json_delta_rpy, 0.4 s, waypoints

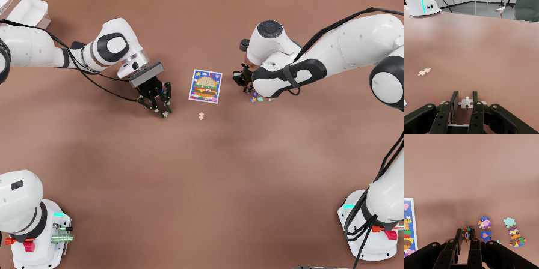R 452 -171 26, 0 6 -100, -15 -99 -6, 17. L 375 129 15, -72 -45 -52, -53 85 0, 23. Camera -187 17 1302, 34 -1 -94, -3 -100 0

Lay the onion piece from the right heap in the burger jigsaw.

{"right": {"position": {"x": -0.1, "y": -0.1, "z": 0.0}, "rotation": {"roll": -0.2, "pitch": -0.1, "yaw": 0.5}}, "left": {"position": {"x": -0.8, "y": 3.7, "z": 14.0}, "rotation": {"roll": 0.5, "pitch": -0.2, "yaw": -0.3}}}
